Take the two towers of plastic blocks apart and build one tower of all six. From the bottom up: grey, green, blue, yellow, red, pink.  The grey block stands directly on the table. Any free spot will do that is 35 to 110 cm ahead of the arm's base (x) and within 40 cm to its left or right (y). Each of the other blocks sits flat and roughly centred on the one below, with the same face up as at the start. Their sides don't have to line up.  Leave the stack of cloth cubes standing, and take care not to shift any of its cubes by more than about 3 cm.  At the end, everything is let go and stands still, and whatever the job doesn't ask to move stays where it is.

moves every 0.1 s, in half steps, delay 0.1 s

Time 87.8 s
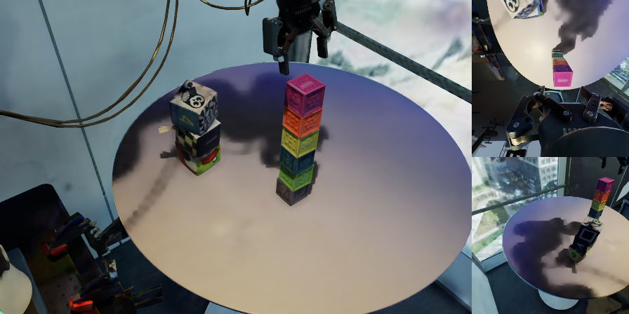C544 R530609425517597481582497557088e416539375

R455482477495496504500
R461492476494496505500
R467494481495496504500
R469492482495496504500
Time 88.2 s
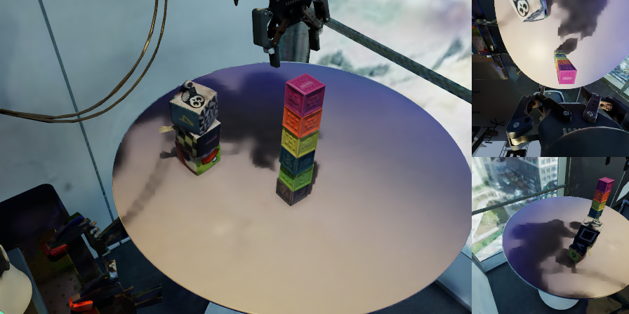C544 R526607423516597481582498558088e413536373

R469492482495496504500
R467492481495496504500
R467492481495498504500
R473492483496498502500
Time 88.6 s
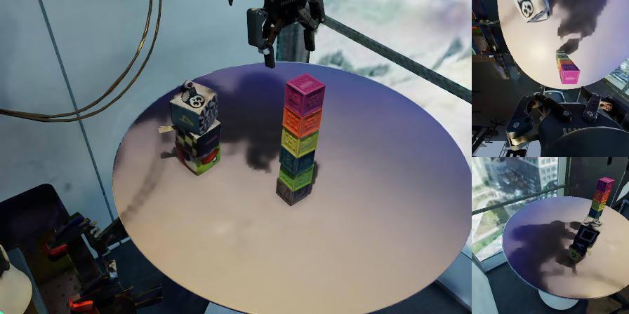C544 R524607422516597481582498558088e411535372

R478494486496498502500
R481494489494498501500
R484496491494498501500
R486496492
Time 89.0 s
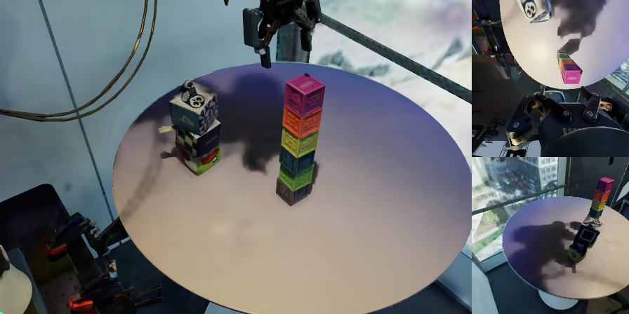C544 R523606421516597481581498558088e410535371

R488496493
R489496492
R489496492
R489496492
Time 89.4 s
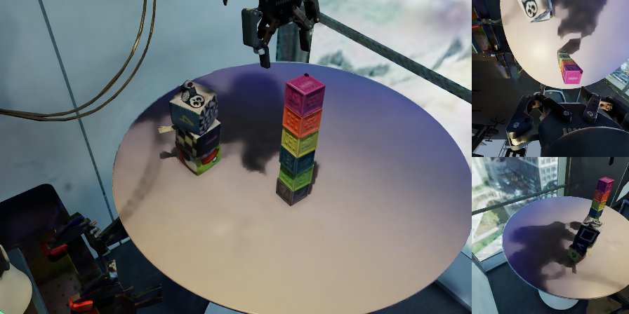C544 R522606421516597480581498559088e410535370

R490498493
R490498493
R492498494
R492498494
R494498495
R494498495
R494498495
R494498495
R494498495
R495498496
